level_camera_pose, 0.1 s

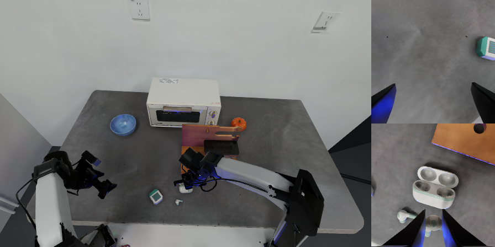R 41 737 285, -21 97 11, 94 17 31, 15. L -274 677 274, 41 84 35, 80 -14 -59, 77. Camera 812, 2 77 64, 100 -3 0
R510684321479597511594517531015 L432669318541584535580486441077

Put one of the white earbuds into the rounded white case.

R510684323479597513594516530008 L432669318541584535580486441078
